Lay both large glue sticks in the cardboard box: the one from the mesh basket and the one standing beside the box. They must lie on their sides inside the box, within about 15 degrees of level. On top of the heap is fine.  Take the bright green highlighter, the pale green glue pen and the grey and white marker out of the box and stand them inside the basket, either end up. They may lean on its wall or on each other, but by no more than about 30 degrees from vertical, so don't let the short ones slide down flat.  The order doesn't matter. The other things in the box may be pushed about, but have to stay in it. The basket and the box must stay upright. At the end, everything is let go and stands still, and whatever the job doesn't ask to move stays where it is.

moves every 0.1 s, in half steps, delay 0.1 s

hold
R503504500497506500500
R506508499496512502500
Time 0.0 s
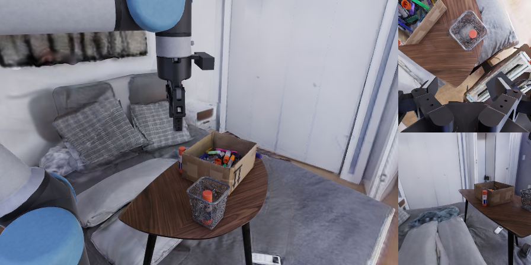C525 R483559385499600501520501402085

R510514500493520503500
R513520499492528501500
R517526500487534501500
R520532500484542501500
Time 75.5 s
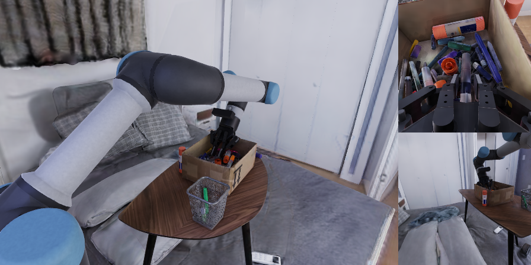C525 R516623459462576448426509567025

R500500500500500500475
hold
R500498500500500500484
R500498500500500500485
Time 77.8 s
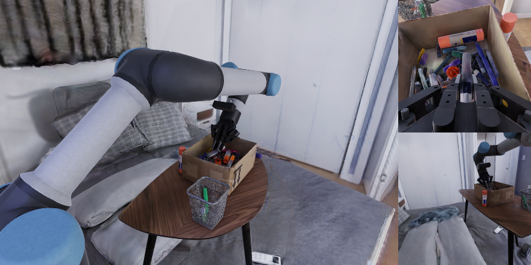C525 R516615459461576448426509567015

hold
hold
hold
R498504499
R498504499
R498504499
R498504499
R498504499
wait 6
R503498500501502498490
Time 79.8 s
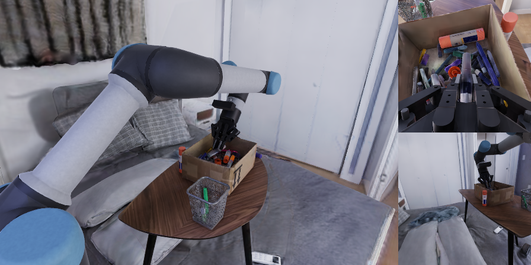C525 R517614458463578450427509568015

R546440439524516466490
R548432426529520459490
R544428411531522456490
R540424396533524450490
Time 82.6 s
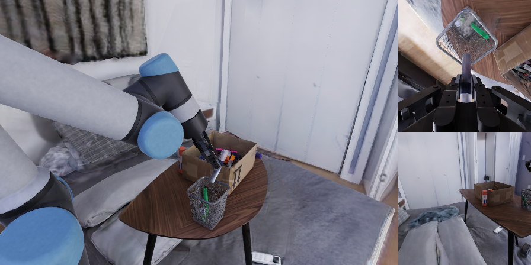C525 R509589389547588508482501598015

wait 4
R499512502
R499524502
R499536502
R499544502
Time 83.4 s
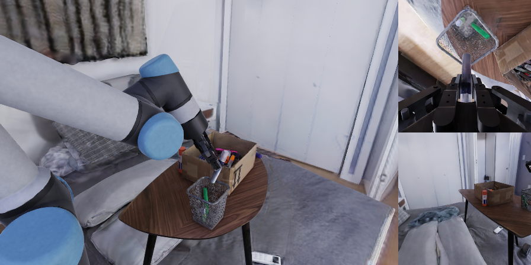C525 R509590389547588508483501598015

R499550502
R499552502
R499552502
R499544502
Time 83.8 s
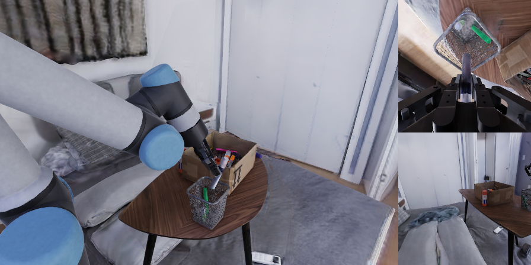C525 R509595389547588508483501598015

R497544500
R497546500
R497548500
R497550500
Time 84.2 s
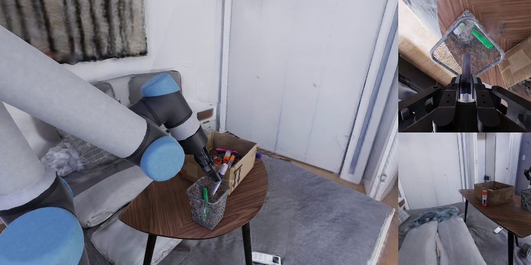C525 R509600389547588508483501598015

R499552502
R499552502
R499552502
R497544500
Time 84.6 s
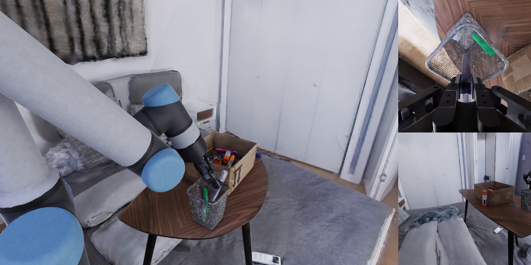C525 R510606389547588508483501598015

R497544500
R497546500
R497548500
R497540500
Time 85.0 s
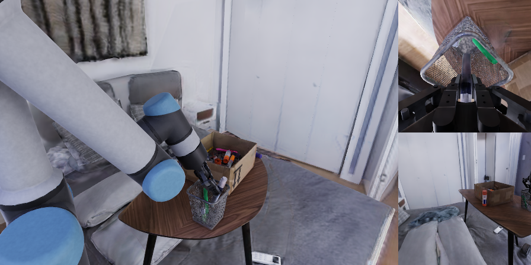C525 R510611389547588508483501598015

R497532500
R497524500
R497518500
R499512502
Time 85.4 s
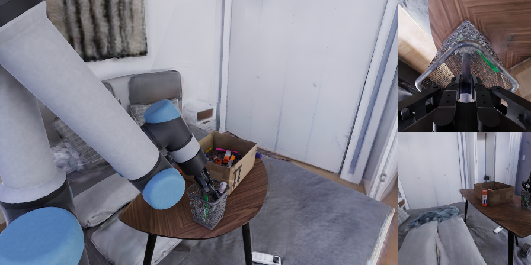C525 R509615389547588508483501598015

R499508502
R499506502
R497504500502500501514
R497502500502500501505
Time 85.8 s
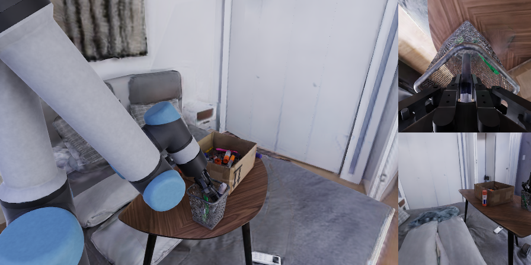C525 R510616389547588508483501598015

R497502500502500501505
R499502502500500500505
hold
hold
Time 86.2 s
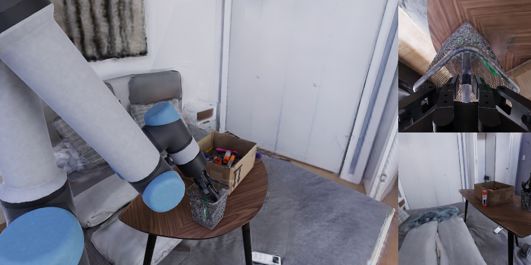C525 R509617389547588508483500598021

hold
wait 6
R498486499
R496476499
R492464497
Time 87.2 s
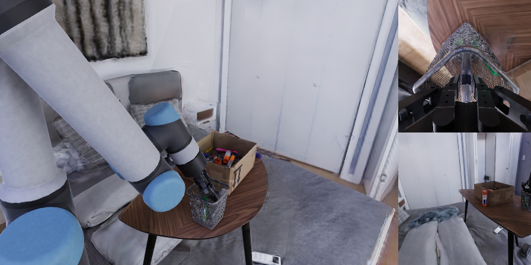C525 R509616389547588508483500598020

R490458497
R490454497
R488454499
R491452499
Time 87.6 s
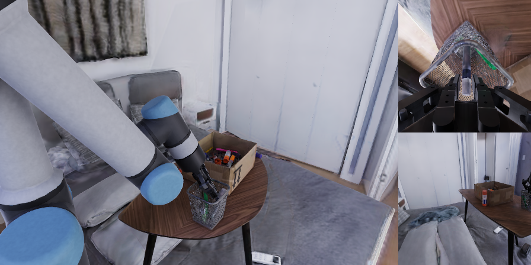C525 R508612389547588508483500598020

R494450498
R496450499
R498448499
R498456499
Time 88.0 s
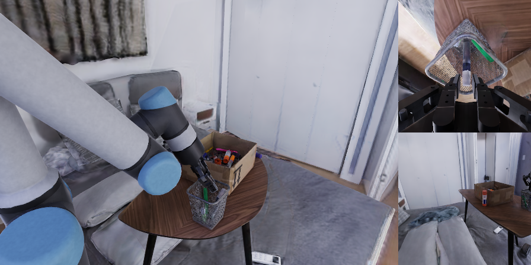C525 R507606389547588508483500598020

R498456499500502500527
R498456499500502500527
R500466500500500500527
R500474500500500500527
